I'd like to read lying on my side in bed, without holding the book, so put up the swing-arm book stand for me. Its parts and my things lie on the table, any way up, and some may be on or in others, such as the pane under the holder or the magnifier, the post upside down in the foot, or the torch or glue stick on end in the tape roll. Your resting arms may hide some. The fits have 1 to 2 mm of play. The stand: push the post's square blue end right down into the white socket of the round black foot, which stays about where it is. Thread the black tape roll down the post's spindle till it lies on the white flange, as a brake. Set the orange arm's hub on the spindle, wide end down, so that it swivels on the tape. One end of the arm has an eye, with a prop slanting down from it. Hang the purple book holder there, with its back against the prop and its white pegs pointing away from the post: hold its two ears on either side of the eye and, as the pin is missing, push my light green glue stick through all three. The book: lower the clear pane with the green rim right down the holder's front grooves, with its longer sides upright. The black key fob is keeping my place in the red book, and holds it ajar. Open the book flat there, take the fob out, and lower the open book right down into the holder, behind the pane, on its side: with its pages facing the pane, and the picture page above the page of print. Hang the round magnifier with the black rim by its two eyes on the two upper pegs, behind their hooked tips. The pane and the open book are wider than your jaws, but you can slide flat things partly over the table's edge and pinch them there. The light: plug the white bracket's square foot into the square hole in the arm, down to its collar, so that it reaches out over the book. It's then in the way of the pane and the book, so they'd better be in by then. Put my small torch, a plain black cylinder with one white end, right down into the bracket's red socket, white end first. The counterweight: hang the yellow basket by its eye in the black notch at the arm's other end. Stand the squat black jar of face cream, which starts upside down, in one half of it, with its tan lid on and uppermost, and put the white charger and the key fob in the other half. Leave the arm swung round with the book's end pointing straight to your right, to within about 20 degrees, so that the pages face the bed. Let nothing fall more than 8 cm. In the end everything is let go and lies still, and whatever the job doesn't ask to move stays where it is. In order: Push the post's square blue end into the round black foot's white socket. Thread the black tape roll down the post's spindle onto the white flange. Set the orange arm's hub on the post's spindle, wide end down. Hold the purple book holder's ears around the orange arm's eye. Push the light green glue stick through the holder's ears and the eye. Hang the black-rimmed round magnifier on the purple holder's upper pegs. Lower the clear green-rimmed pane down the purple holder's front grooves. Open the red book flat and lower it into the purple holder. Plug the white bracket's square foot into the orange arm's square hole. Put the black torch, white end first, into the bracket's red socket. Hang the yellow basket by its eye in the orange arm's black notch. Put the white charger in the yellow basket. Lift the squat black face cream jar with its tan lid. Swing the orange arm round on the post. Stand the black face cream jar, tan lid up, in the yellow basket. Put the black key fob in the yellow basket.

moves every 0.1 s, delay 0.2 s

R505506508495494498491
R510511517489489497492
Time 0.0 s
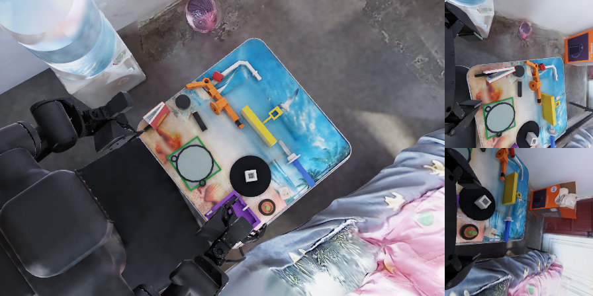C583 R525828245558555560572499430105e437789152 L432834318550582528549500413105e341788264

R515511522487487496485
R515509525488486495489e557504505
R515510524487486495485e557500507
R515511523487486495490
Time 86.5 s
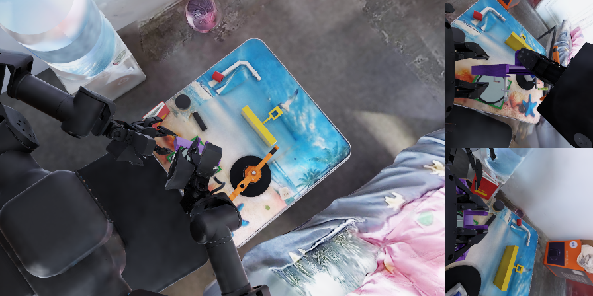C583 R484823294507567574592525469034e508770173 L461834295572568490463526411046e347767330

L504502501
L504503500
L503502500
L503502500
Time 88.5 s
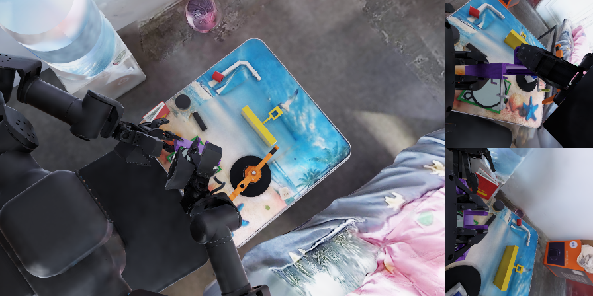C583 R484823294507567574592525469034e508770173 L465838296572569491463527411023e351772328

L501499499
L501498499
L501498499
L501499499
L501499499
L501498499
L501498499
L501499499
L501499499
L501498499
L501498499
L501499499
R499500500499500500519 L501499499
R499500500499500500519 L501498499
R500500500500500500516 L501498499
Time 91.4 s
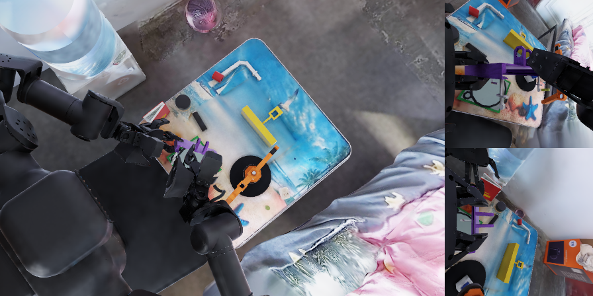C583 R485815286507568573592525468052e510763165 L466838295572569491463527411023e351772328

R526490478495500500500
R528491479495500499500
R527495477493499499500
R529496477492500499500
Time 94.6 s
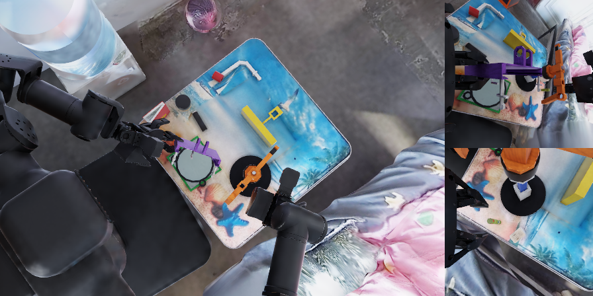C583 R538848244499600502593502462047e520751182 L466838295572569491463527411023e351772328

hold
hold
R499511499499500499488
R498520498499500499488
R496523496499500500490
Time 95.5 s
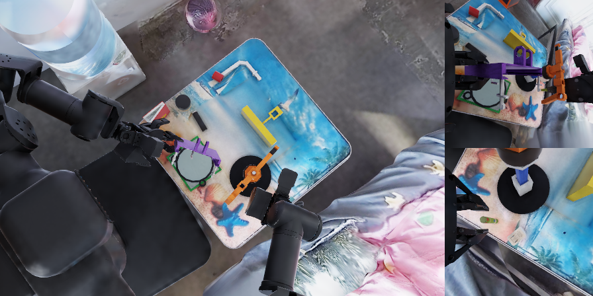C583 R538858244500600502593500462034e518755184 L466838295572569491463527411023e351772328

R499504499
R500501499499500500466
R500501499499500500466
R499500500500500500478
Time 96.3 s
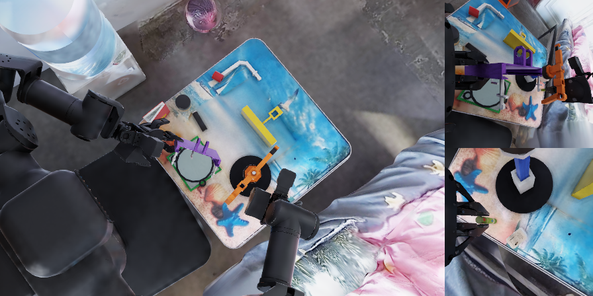C583 R538860243500600501593500462014e518756185 L466838295572569491463527411023e351772328

R499481500
R501472501
R502468502
R502479502
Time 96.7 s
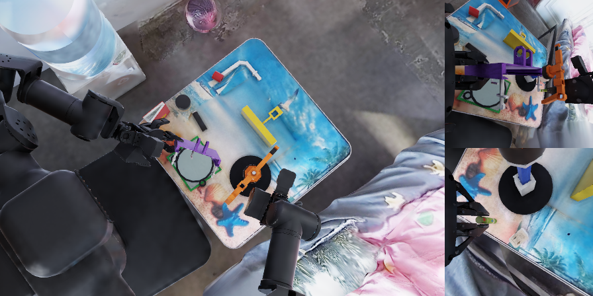C583 R537854243500600500592500462014e519755184 L466838295572569491463527411023e351772328

R502492502
hold
hold
hold
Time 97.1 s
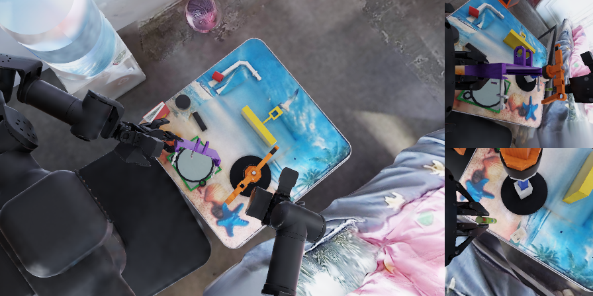C583 R537849243500600501592500462014e519752182 L466838295572569491463527411023e351772328

R499499500501500502490 L500500494498502500490
R499498499503500504490 L500499488497503499490
R500498499503501503490 L499500485497503499490
R500498499503501503490 L497501484496504500490
R498498500503501504490 L497501483496504500490
R499498499503501503490 L497501484496503500490
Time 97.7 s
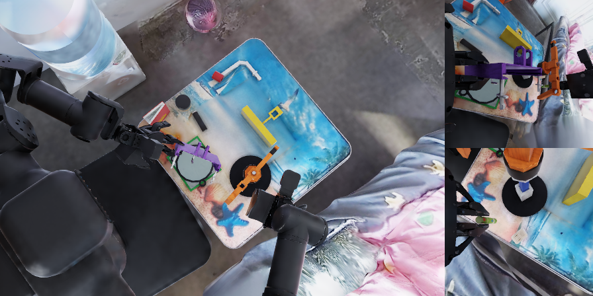C583 R536848243495600505592507462014e520751180 L466837290573567484460524412023e351772328

R499498499503501503490 L497501484496504500490
R499498499502501503490 L498501485497503500490
R499498499503501503490 L499502486497503500490
R499498499503501503490e502493495 L500502485496504500490
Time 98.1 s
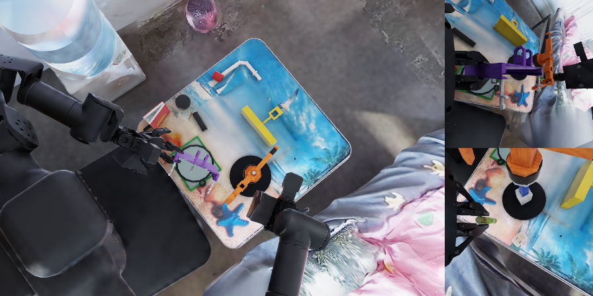C583 R536847243490599509591513461014e520750178 L466836284573565478456520413023e351773327

R499498498503501504490e502493495 L501503485496504500490
R499498499503500504490 L502502486496504500490
R501498499503501503490 L501502485496504500490
R500498499503501503490 L501502486496504500490
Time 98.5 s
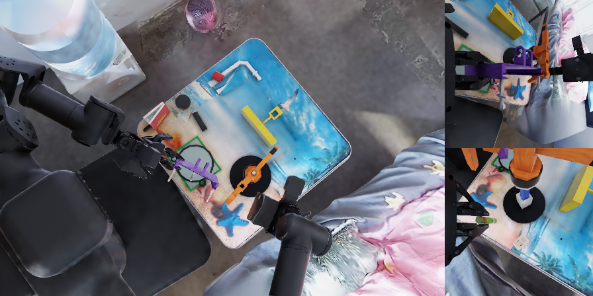C583 R535846242484598514589521460014e520748176 L467836277572563469451515414023e353774326

R499498499503501504490 L501502485496504500490
R498498498503501504490 L503503486496504499490
R499498498503501504490 L503503486496504499490
R499498498504501504490 L503504487496504500490
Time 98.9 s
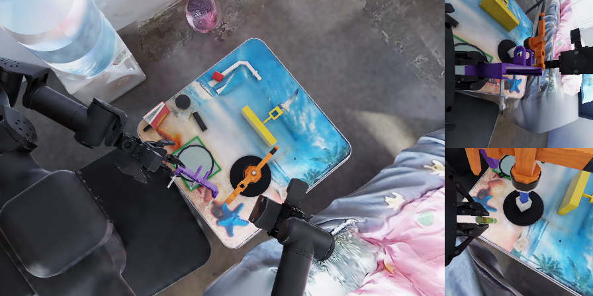C583 R534845242479596518588527460014e520748174 L468836272571560462446511416023e354776326

R499499498504501504490 L504504486496504500490
R498499497503501504490 L504504486496504500490
R498499498503501504490 L503504486496505500490
R499500498502501503490 L503503489497504500490
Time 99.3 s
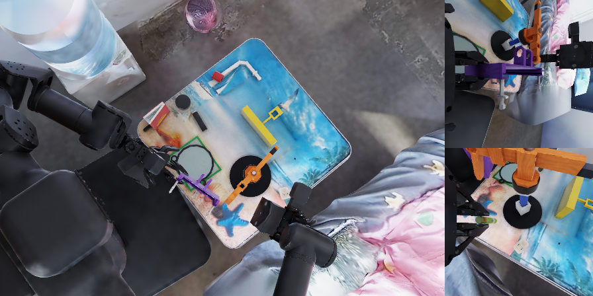C583 R533844242473593524585534461014e520747172 L470837266569557455442506419023e357778324

R499500497502502503490 L504504490497503500490e504508492
R498499498503501504490 L506505489497503499490e505509491
R499499498503501504490 L506505488497502500490
R500499498503501503490 L505506488497502500490
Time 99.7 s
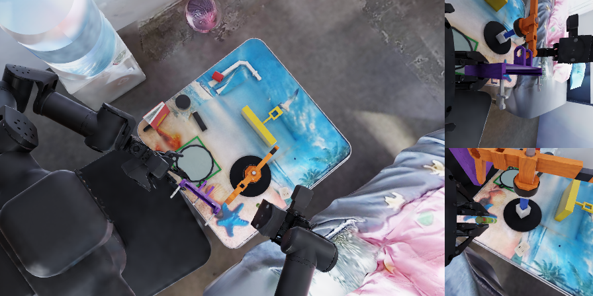C583 R532843242469591528583541462014e519747170 L472837262567554449438503422023e359781322

R499500497503501503490 L506505487497503500490
R498500497502501504490 L506507488498503500490
R498499498502501504490 L507505488498503500490
R500500499502501502490 L503504491498502500490
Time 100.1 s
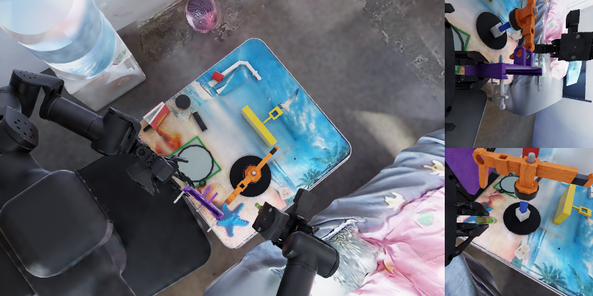C583 R531842241464587533580547463014e519747169 L475839256565551444435500424023e363784319

R500500498502501502490 L505505493
R499500498502501503490 L507507492
R499499498502501504490 L509507490
R499499498503501504490 L509508490
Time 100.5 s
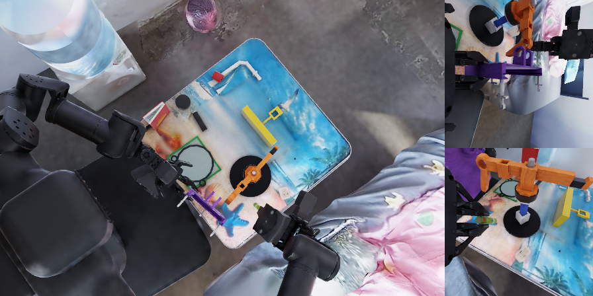C583 R531841241461585536578551463014e519747168 L478840253565550443434500425023e366787317

R499500497503501503490 L509508491
R499500497502501503490 L509508491
R498500497502501504490 L509507491
R499500498503501503490 L508507491
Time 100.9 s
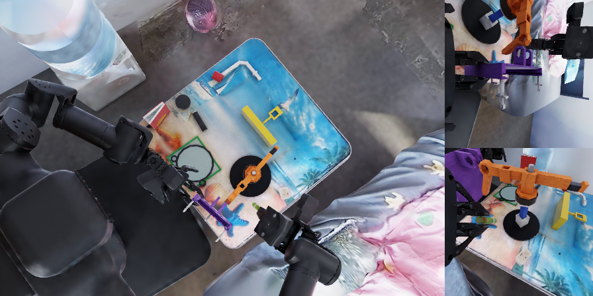C583 R530840241457581540575557465014e518747167 L482842249565550442434500425023e370789314

R497498496506502507490 L504506495
R494494495509503512490 L500504499
R495495493510504514490 L499502500
R495496493510504514490
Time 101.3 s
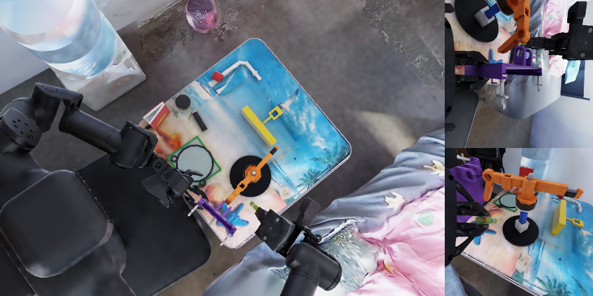C583 R528838241449571548567568469014e518748166 L485844247565550443434500425023e373791312

R495496493509504513490
R494496494509503513490
R496499497506502508490
R496500497505502507490
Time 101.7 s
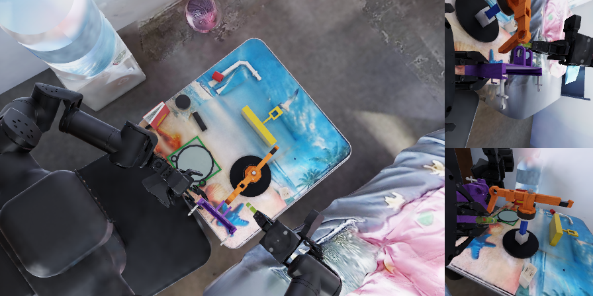C583 R526835238439551561549584479014e516750165 L485844247565550443434500425023e373791312

R495496497507502509490
R496498496506502509490
R496499497506502508490
R496498498506502508490e495512501
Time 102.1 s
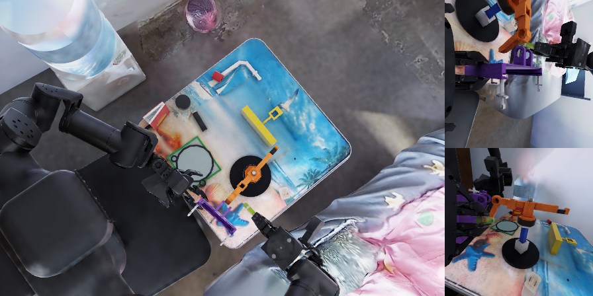C583 R525833237436539566540591485014e515753165 L485844247565550443434499425023e373791312

R496498497505502508490
R497498498505502507490
R497498499505502506490
R497498499504502506490
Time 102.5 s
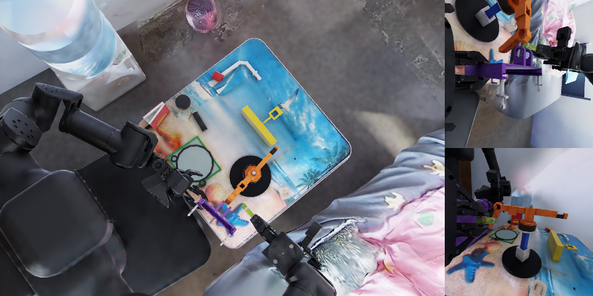C583 R523831237434526570529595492014e514757166 L485844247565550443434499425023e373791312

R497498498504502506490
R497498498505502506490
R497499498504501505490
R497499499504501505490
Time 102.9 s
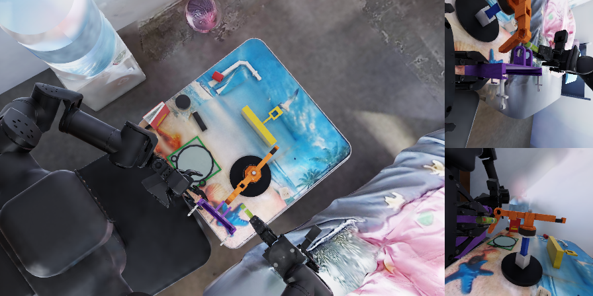C583 R522829236434514574520598499014e513759167 L485844247565550443434499425023e373791312

R497498499504501506490
R496499498504502506490
R496499498505502506490
R497499498504501505490
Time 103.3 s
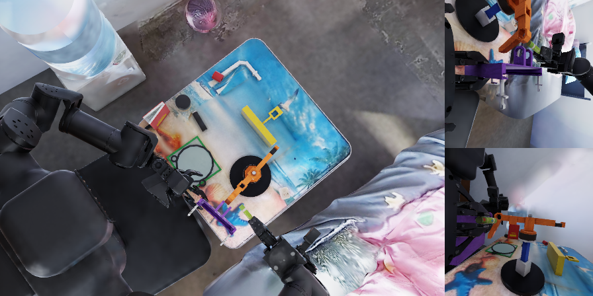C583 R521828236434506575513599504014e512761169 L485844247565550443434499425023e373791312

R498500499502501503490
hold
hold
hold
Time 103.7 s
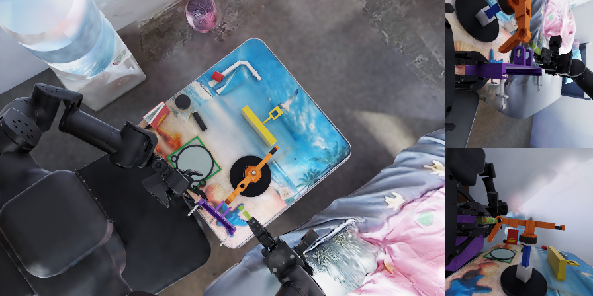C583 R520828235435500576509599507014e511763169 L485844247565550443434499425023e373791312

hold
L500500502499501501490
L499499505
L500499505
L502499505
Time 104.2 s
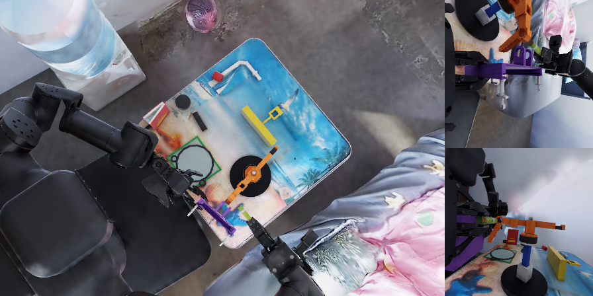C583 R520828235435500576509599508014e511763169 L484844248563550441433498426023e373790313

L504498503
L504498505
L503498503
L503499503
